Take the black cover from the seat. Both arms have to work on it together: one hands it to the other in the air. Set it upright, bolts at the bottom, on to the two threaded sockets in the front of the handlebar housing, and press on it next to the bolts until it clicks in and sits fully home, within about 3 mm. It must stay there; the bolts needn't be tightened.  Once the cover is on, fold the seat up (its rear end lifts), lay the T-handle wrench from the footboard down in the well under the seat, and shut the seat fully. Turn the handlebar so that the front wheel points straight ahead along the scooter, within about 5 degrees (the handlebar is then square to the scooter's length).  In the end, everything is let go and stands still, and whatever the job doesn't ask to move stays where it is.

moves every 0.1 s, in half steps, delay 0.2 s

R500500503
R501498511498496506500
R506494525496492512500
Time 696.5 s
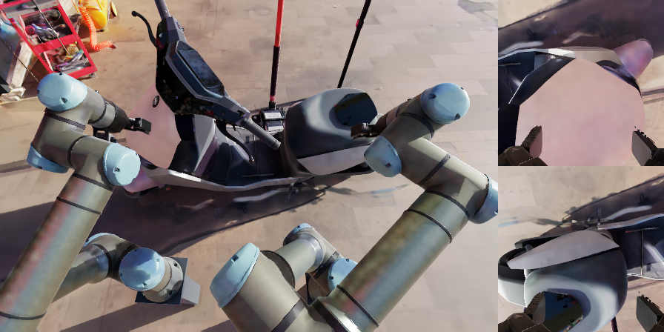C557 R592652372502588547400498507088 L408655384502589545400499506088

R510490539492486519500
R516488551493484525500
R520488565492482529500
R526488577493480535500
R532492587492478539500
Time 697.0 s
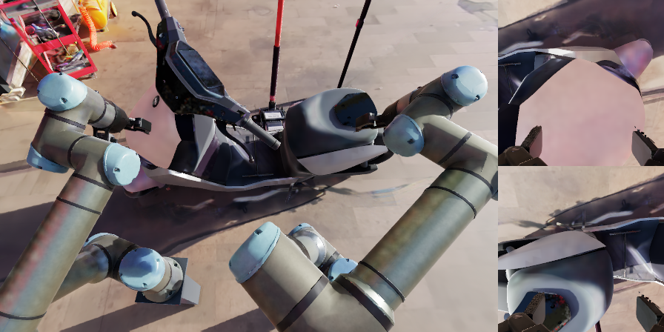C557 R593651380487590542401486499088 L408655384502589545400499506088

R538496597494478546500
R547504604495482547500
R555512613497484552500
R563522617499486553500
R569532622500490554500
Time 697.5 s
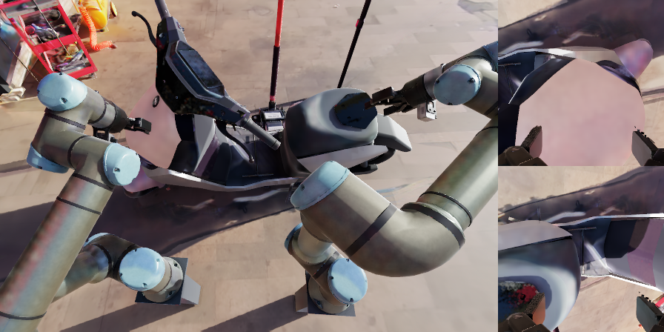C557 R602650401451581533413453486088 L408655384502589545400499506088

R573546623502494552500
R576558622503498551500
R578572617501502550500
R578582611501506547500
R576592604501510544500
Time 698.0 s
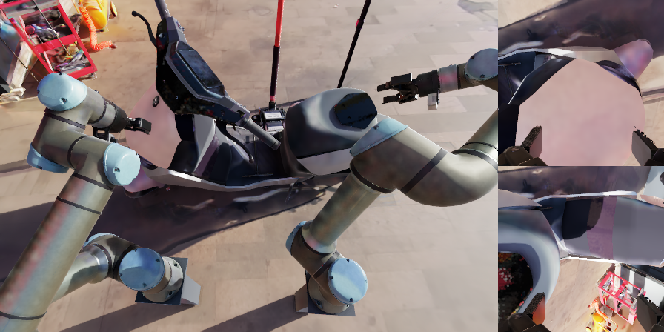C557 R617660428421553529440422481088 L408655384502589545400499506088

R570596595502512540500
R565598582502512535500
R555596569502512530500
R546588557500512526500
R536574544498510519500
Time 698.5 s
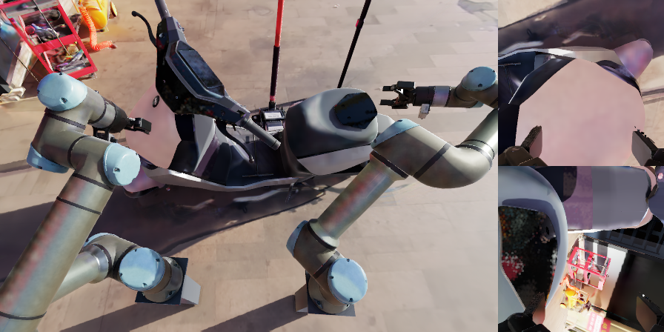C557 R633681450410525536467407484088 L408655384502589545400499506088

R528556532499508514500
R516536518499504507500
R507518508
R503504502
hold
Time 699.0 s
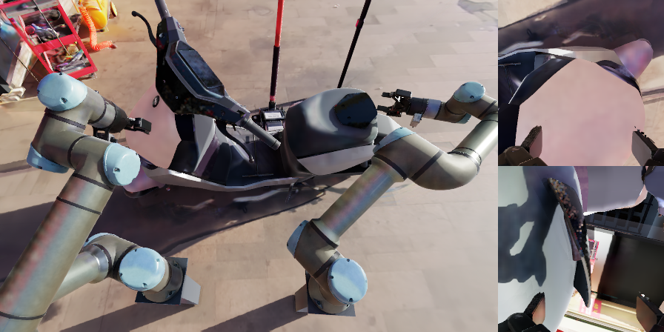C557 R640694458410514542478403486088 L408655384502589545400499506088

hold
hold
hold
R489504504500498500460
R477504510500496500460
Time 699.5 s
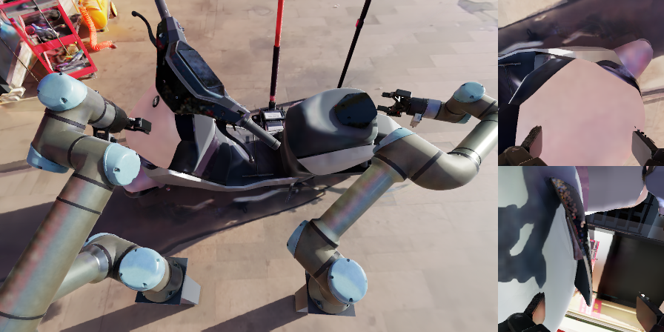C557 R640694458410514542478403486088 L408655384502589545400499506088

R469504513500494500460
R466504514500494500466
R478502508500496500482
R477502510500496500478
R477502510500496500490
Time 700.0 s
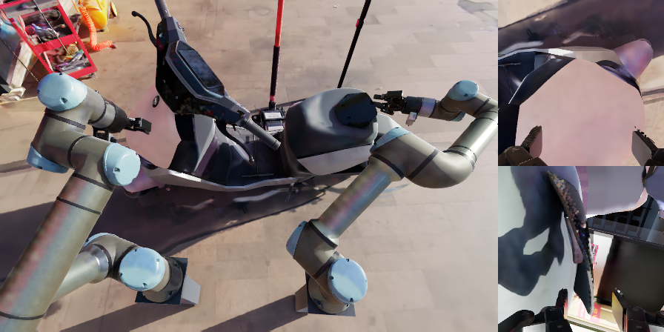C557 R635695460409514539479403485041 L408655384502589545400499506088

R469502513500494500491
R469502513500494500500
R477502510
R478502508
R478504508
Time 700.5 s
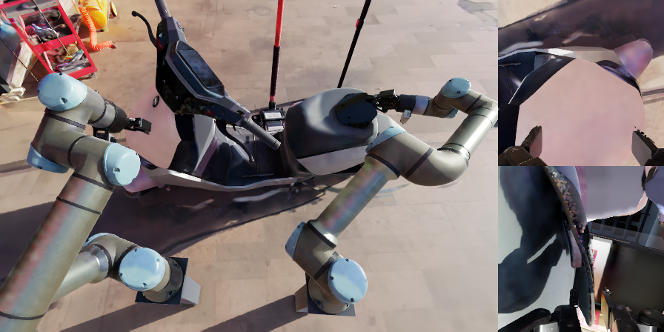C557 R630696463408514536479403485025 L408655384502589545400499506088

R482500506500500500475
R492498504500500500475
R499496502500500500476
R499496502500500500492
R500498500500500500493
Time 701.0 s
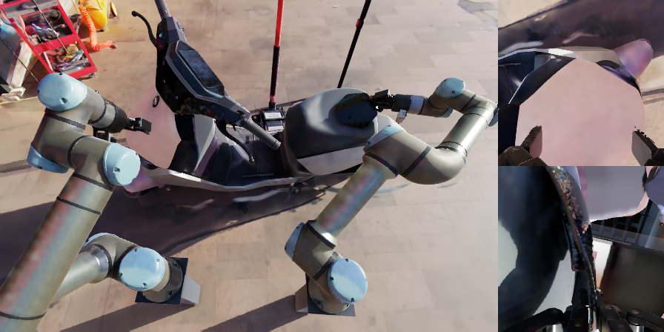C557 R626696464408514535479403485008 L408655384502589545400499506088

R500500500500500500493
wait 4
R500496497500504500493
R501490496500508500493
R506490492500516503493
R512492492501522506493
R513498490501526506494
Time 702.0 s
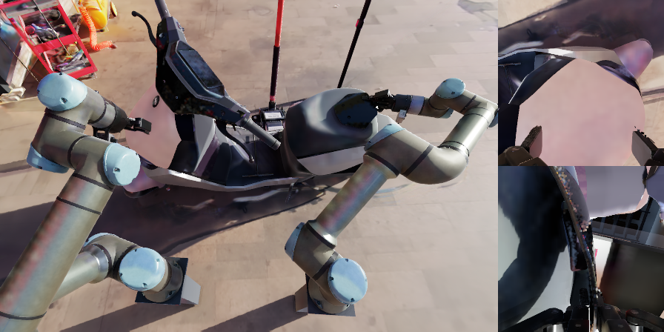C557 R626696463409514538479403486007 L408655384502589545400499506088

R510498490501528506494
R510500490502526504494
R509504492502524504494
R507502495500514503519
R504500498500506503519
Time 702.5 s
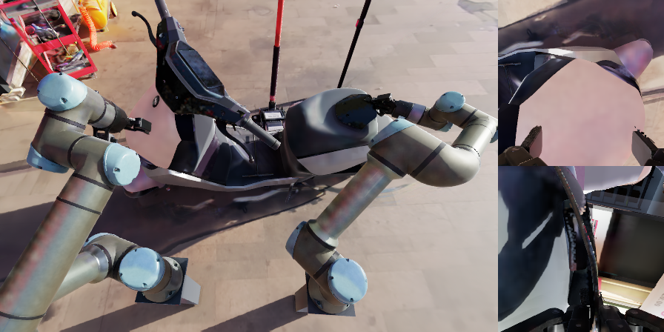C557 R629696461417510555481402489006 L408655384502589545400499506088

R503498500500500500519
R502500501501500498507
hold
hold
hold
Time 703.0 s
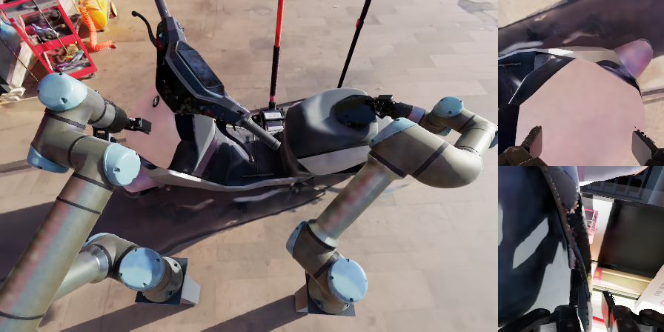C557 R629696461420509559481402490025 L408655384502589545400499506088

hold
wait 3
R498502499497490498500
R497504498494478495500
R496506499491470493500
R493508499491468493500
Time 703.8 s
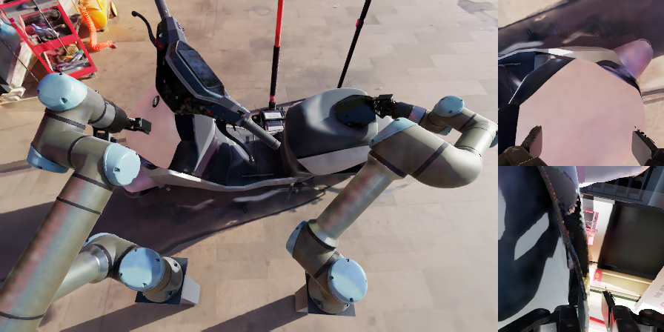C557 R629696461417511554480403490025 L408655384502589545400499506088

R493506499491470493500
R494506498492468491500
R496506499494480495475
R497506500498490499475
R497504500499500502476
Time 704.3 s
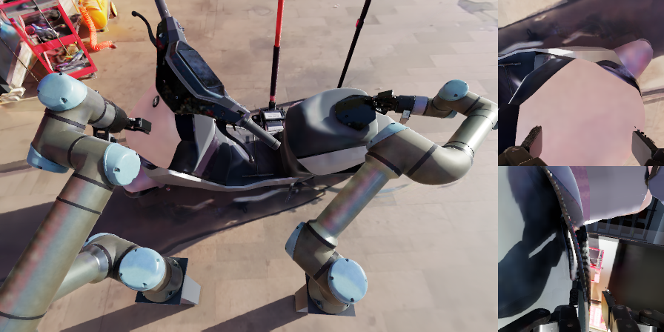C557 R628696461408519535476403491025 L408655384502589545400499506088

R497504500500500500493
R499504502500500500493
R499504502500500500493
hold
R499504502
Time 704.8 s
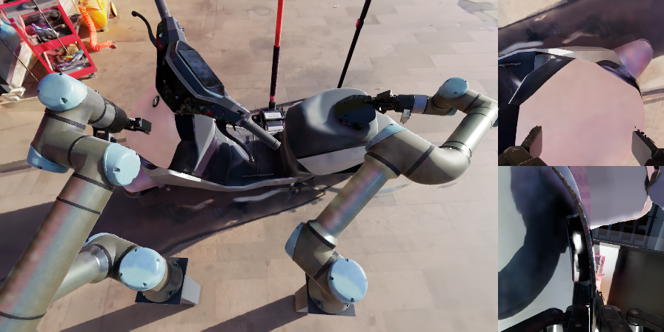C557 R628697460408520533476403491007 L408655384502589545400499506088

hold
hold
R499490502
R499478502
R495452491
R491436480
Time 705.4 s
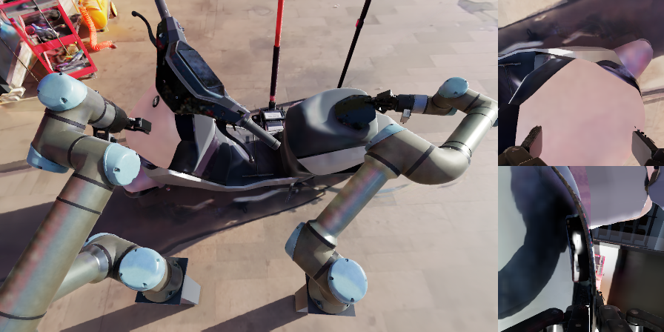C557 R628696460408520533476403491007 L408655384502589545400499506088

R483416463
R482410452
R476404440
R473402435
R473414438
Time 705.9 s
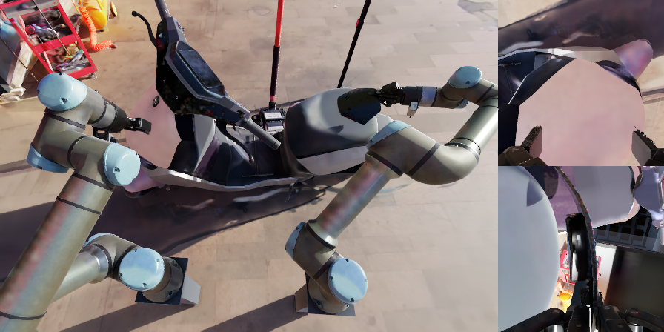C557 R625680454408520533476403492006 L408655384502589545400499506088

R475424442
R486458466
R495480483
R500500500
hold
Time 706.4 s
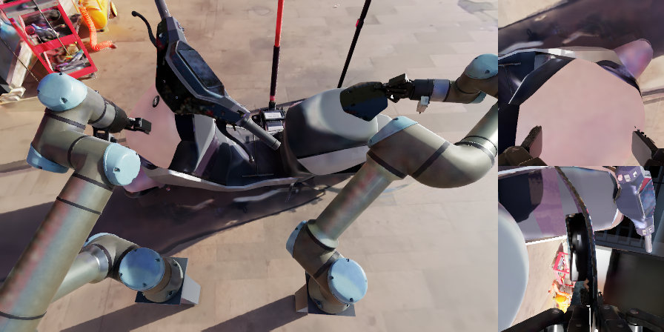C557 R620663442408520533476403491006 L408655384502589545400499506088

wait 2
L504498501
L512494504496500502500
L527484508492500504500
L541476512489498507500
L557468515487498510500
L570460515484498513500
L583452515485500516500
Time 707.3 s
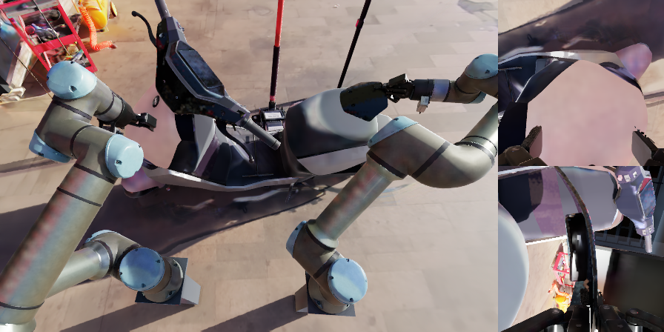C557 R620663442408520533476403491006 L413652385499591541400496506088

L592444512487500520500
L603438508488500524500
L612432505493500528500
L619428498498502532500
L626424490502506532500
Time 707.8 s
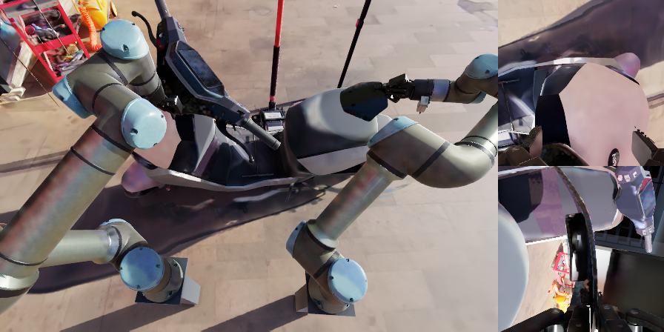C557 R620663442408520533476403491006 L433640388484594531402482506088

L630418481507508533500
L632418475513510531500
L635418469519512531500
L636420461524516527500
L634420454527518524500
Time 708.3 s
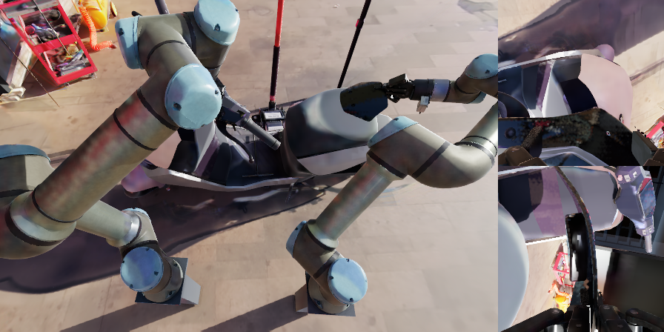C557 R620663442408520533476403491006 L462622384463586536410457510088

L628424446529520521500
L620430443529520518500
L612438441527520514500
L600446442525520510500
L587454446522520505500
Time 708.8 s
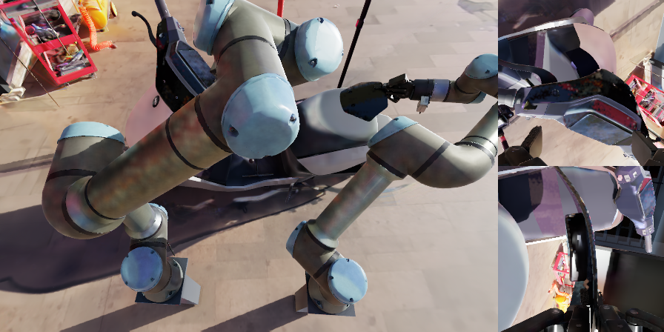C557 R620663442408520533476403491006 L493603371456566561422438511088

L570464451520516503500
L552474464514512501500
L532486477509508502500
L513494490
L505498497
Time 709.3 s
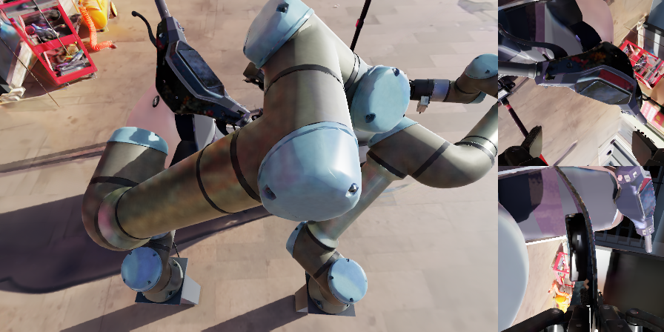C557 R620663442408520533476403491006 L508596362462556574425435511088

hold
hold
hold
hold
R496498499
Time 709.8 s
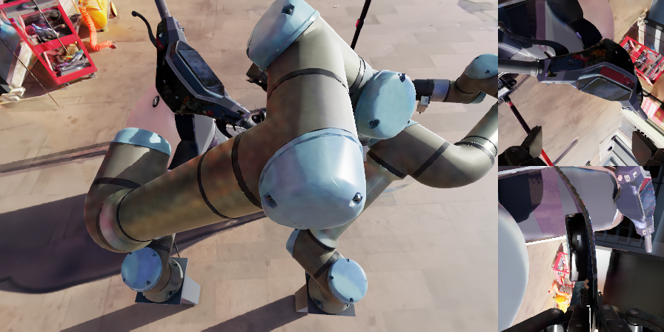C557 R620663442408520533476403491006 L509596361463555574425435511088

R481490498497496498494
R459480493491494495494
R435466489486490492494
R416456484483490489494
R401448480480488487494
R389444473477488481494
R378442467473488479494
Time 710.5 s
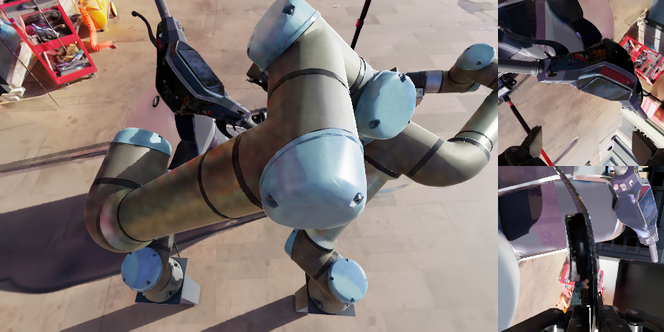C557 R608657440407527525472404498006 L509595361463555575425435511088

R373440460473490476494
R373440454474494474494
R375440448477496471494
R378442444477500471494
R387444440480502471494
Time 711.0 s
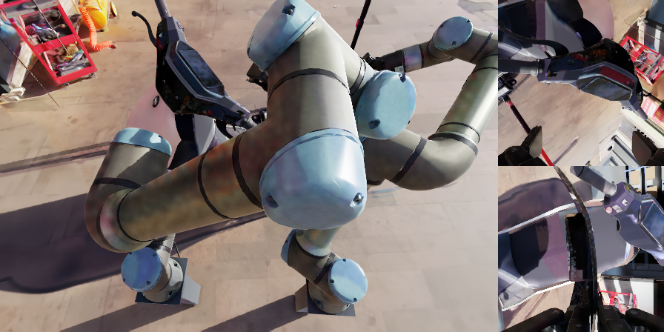C557 R580644432412547510455412514006 L509595361463555575425435511088

R393448438483506471494
R402452440486508473494
R413456443489510476494
R426460446492510478494
R436464452493510479494
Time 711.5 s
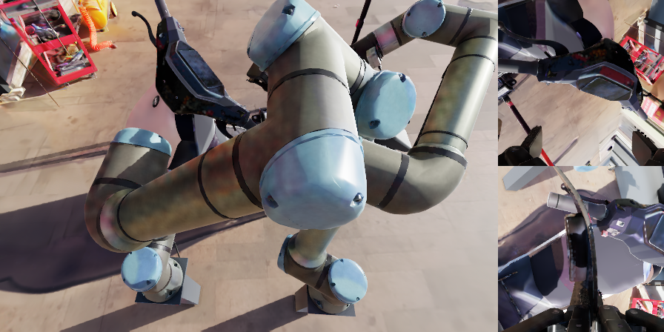C557 R556632419425566505437427528006 L509595361463555575425435511088

R450472460495510483494
R464480471496508489494
R479488481499504494494
R492494491
R498498496
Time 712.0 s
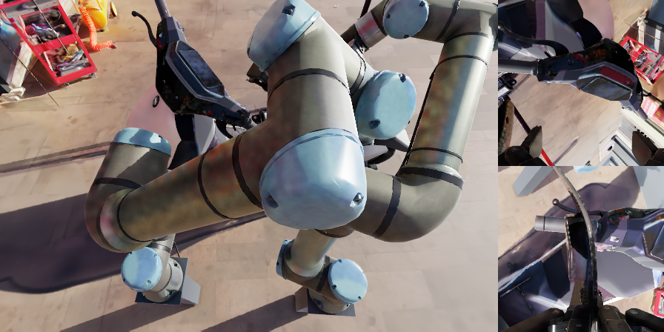C557 R543626409435576506431438536006 L509595361463555575425435511088

hold
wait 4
R490496497500502497494
R460488489499502494494
R419474473500504490494
R387462458500506487494
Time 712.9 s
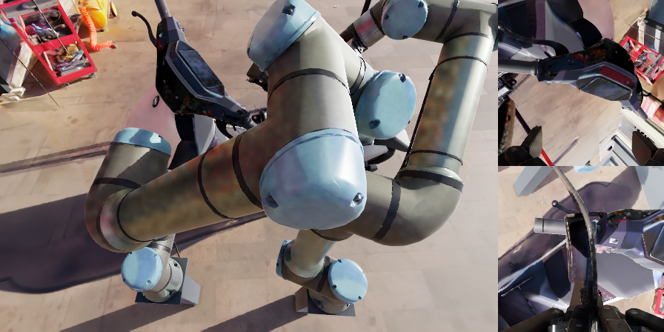C557 R542625409436577507430438536006 L509595361463555575425435511088

R370454445501508486494
R368450438504510488494
R380450435505510491494
R405456442507508495494
R439470461502506497494
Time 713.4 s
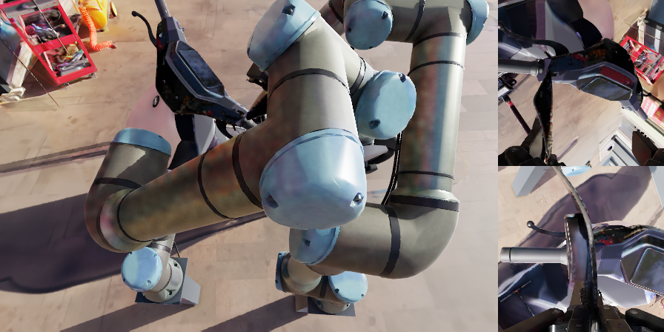C557 R516616398444582512427445539006 L509595361463555575425435511088

R471486482
R491496495
hold
hold
hold
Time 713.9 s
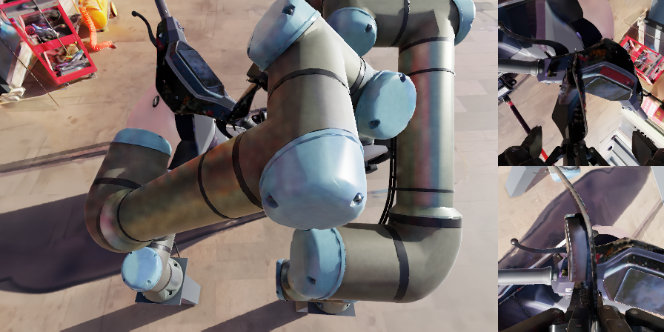C557 R506611392446583515427445541006 L509595361463555575425435511088

L497506507
L488520528498500499500
L473538553498500496500
L459552567497502495500
L456554562499502494500
L465540544
L481518521
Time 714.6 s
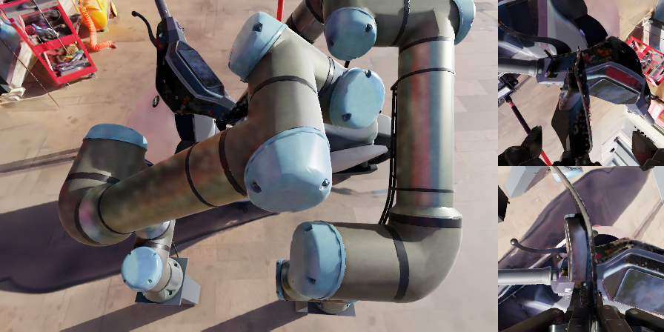C557 R506611392446583515427445541006 L503604372465557574424437513088

L494504508
hold
hold
hold
L497500500500500500460
L499500502500500500460
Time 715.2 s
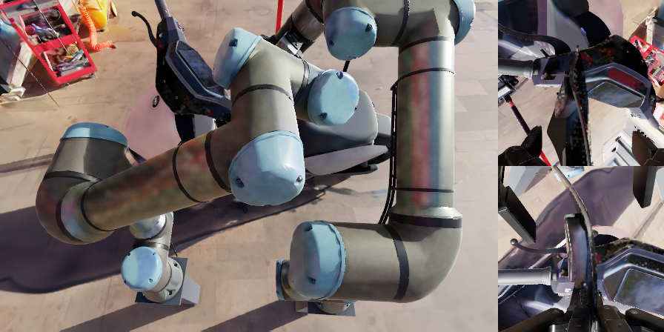C557 R506611392446583515427445541006 L501606374465557574423437513088

L500500500500500500460
L500500500500500500460
L501500498500500500460
L500500500500500500460
L500500500500500500462
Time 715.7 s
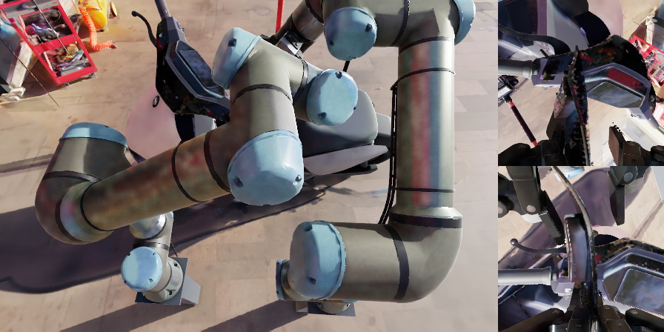C557 R506611392446583515427445541006 L501606374465557574423437513038

L500500500500500500478
L500500500500500500491
L500500500500500500491
L500500500500500500491
hold
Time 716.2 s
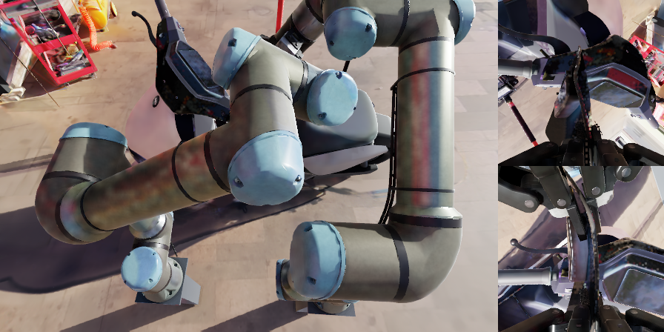C557 R506611391446583515427445541006 L501606374465557574423437513009

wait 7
R502500501500500500524
R502500501500500500524
R500500500500500500524
R500500500500500500512
hold
hold
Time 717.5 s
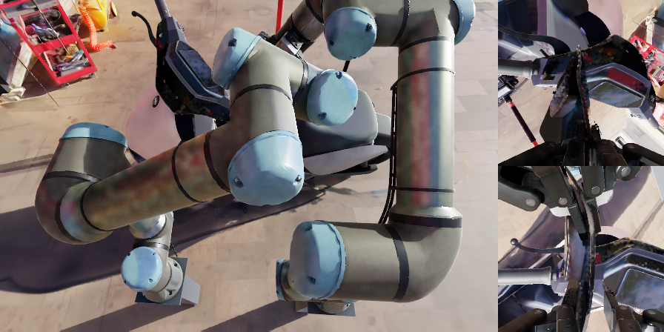C557 R506611392446583515427445541030 L501606374465557574423437513008

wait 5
R508488496
R517476495
R535450492
R544434489
R552420486502500501470
R552420486500500500470
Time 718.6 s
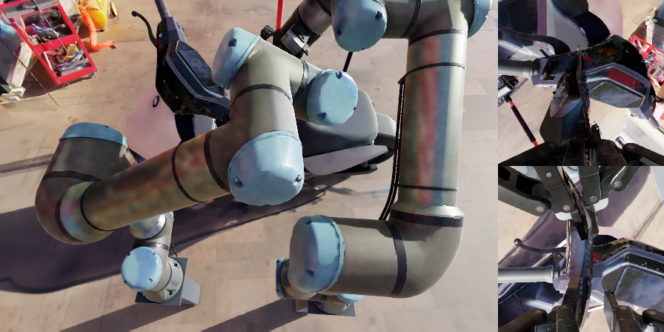C557 R510605390446583515427445541030 L501606374465557574423437513008

R533450491500500500471
R514480498500500500488
hold
hold
hold
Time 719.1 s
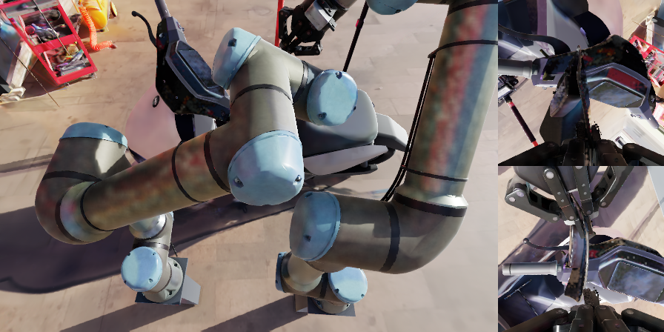C557 R517593388446583515427445541000 L501606374465557574423437513008

R507504503
R527518511504498498500
R555536524509494495500
R583558533515490494500
R608576538519488492500
R628594536520488491500
R640606527522488489500
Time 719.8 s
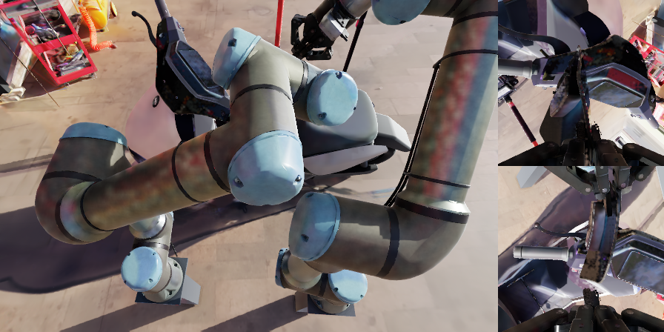C557 R528601393448583518424445534000 L501606374465557574423437513008

R646618517523486488500
R644624502523484488500
R636626491521484486500
R624620479518486487500
R605610474518488487500
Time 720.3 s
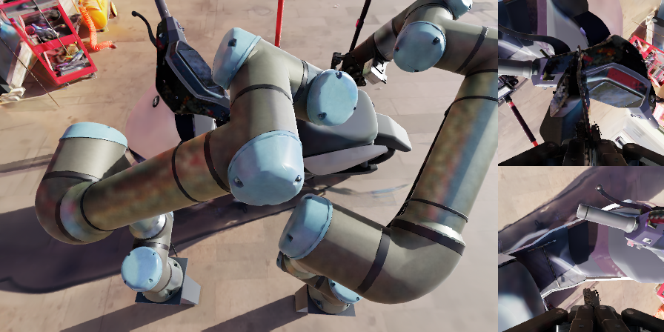C557 R560626397452584527416447516000 L501606374465557574423437513008

R587596472514490488500
R563574476510492490500
R539546483505496494500
R516520493
R504506498
